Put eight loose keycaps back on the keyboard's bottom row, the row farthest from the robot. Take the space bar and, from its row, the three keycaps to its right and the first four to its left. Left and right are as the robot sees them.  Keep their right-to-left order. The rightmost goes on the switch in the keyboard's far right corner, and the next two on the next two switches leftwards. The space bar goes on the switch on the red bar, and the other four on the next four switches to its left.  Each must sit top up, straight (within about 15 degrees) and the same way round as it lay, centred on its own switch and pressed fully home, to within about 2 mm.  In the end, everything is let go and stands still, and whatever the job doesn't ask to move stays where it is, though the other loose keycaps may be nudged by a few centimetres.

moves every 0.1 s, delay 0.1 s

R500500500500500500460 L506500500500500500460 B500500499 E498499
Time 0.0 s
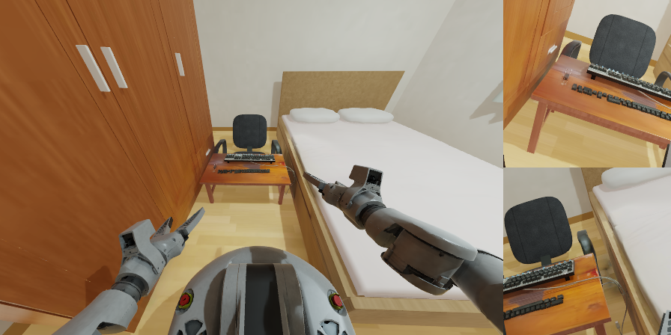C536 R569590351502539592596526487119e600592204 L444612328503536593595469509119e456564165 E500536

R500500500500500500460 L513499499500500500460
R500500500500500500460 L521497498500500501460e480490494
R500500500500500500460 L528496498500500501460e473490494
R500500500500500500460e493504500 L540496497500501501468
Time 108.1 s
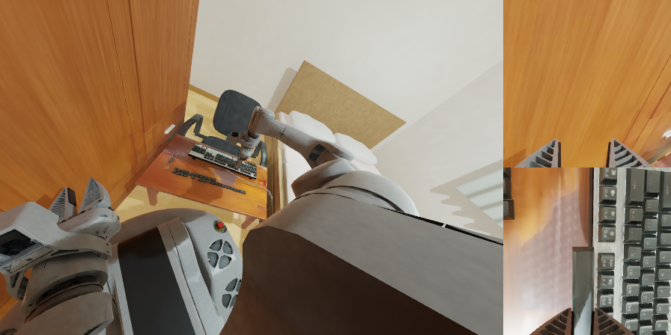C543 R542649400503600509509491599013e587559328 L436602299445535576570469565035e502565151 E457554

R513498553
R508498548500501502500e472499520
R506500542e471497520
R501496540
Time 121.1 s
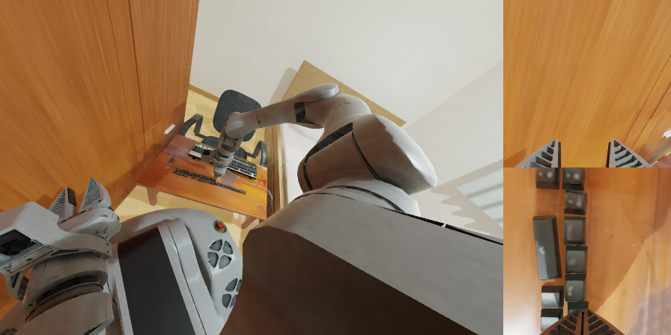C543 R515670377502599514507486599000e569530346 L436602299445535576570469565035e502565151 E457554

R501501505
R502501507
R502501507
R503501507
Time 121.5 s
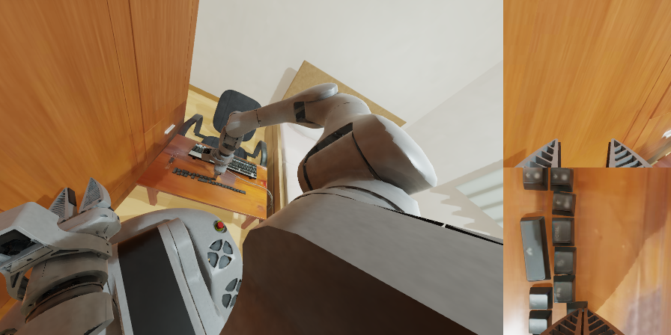C543 R515670380502599514507485599000e568530346 L436602299445535576570469565035e502565151 E457554

R504501506
R504499503
R503497500
R502496498500500500525
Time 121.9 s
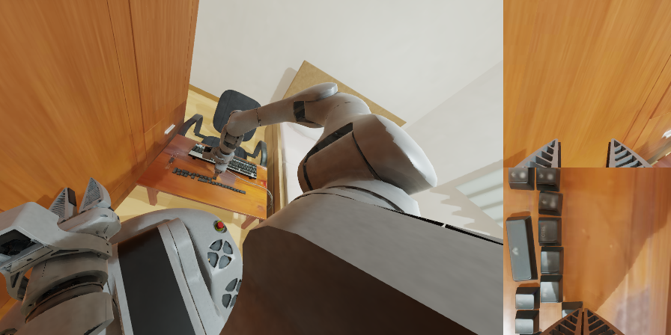C543 R515669382501599515507485599000e568530347 L436602299445535576570469565035e502565151 E457554

R503497495499500499525
R504498497500500499517
R504499498
R504500498
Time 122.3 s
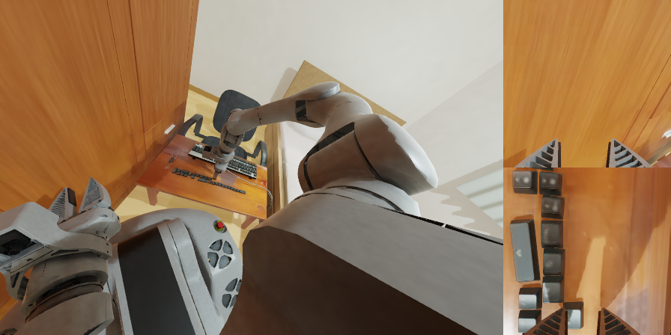C543 R514668382501599515507485599023e569529346 L436602299445535576570469565035e502565151 E457554

R505501498
R504501498
R504501498
R503501499
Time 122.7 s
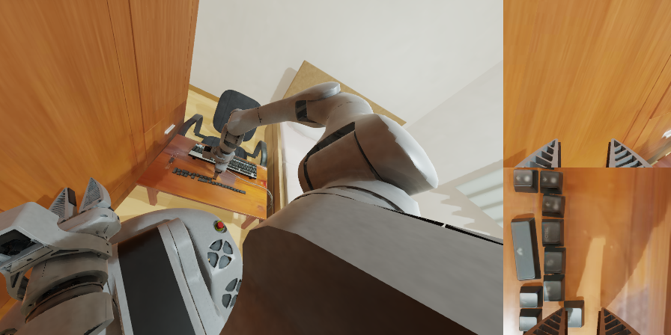C543 R515668381501599515507485599023e569529346 L436602299445535576570469565035e502565151 E457554

R502500499
hold
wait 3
R499502498
R498502495
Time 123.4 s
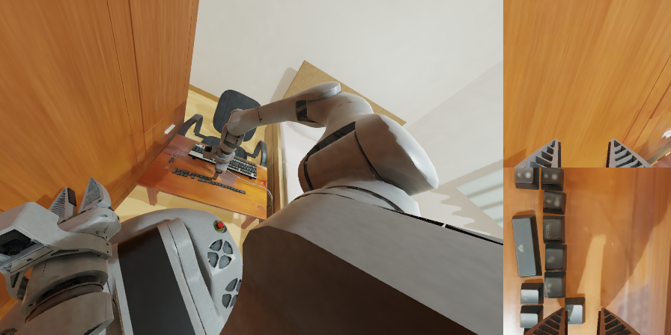C543 R515668381502599515507485599023e569529346 L436602299445535576570469565035e502565151 E457554

R498502496
R498502498
R498503500
R498503500
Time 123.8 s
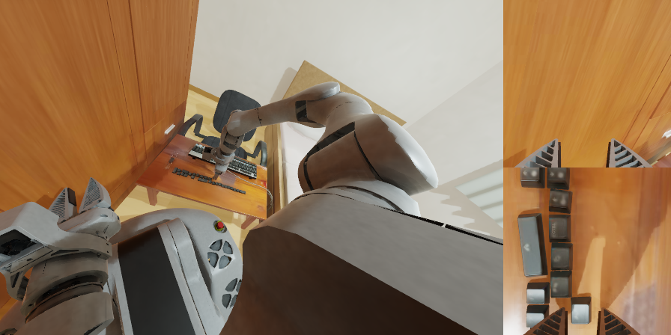C543 R516669380502599514507486599023e569529346 L436602299445535576570469565035e502565151 E457554

R497503501
R496503501
R496504501
R495504501
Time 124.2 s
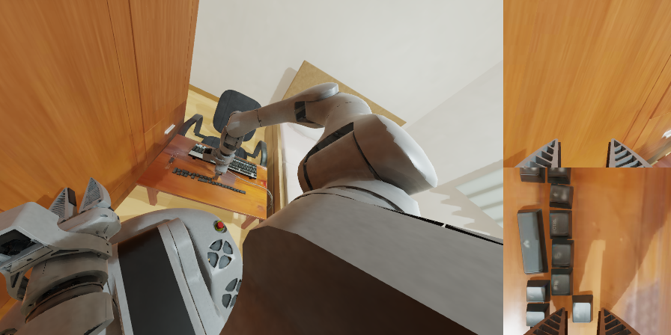C543 R516670380503599514507486599023e569530346 L436602299445535576570469565035e502565151 E457554

R495503502
R495502502
R495501501500499501495
R495500501500499501495
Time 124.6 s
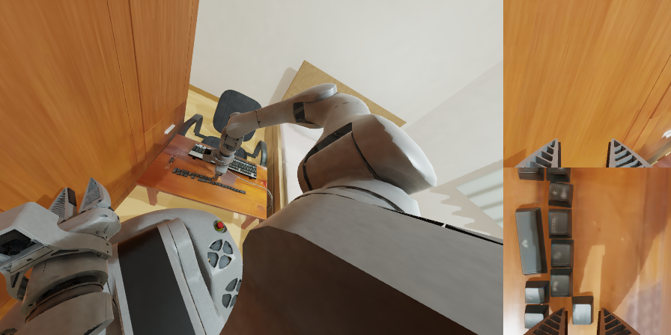C543 R516671380503599514507486599022e568530346 L436602299445535576570469565035e502565151 E457554

R495500501500499501494
R496500501500500501494
R497500501500500500495
R498500500500500500495
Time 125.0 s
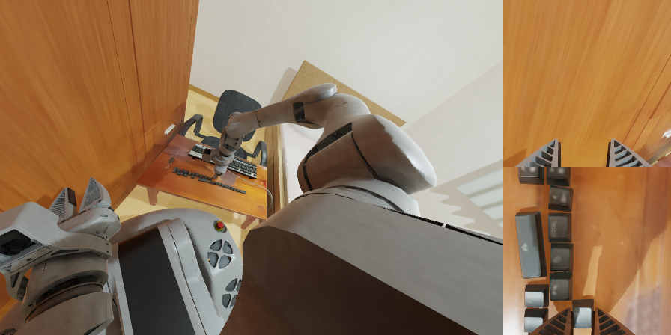C543 R515671380502599514506486599014e568530347 L436602299445535576570469565035e502565151 E457554

R499500499499500500495
R500501499499500500495
R500500501500500500507
hold
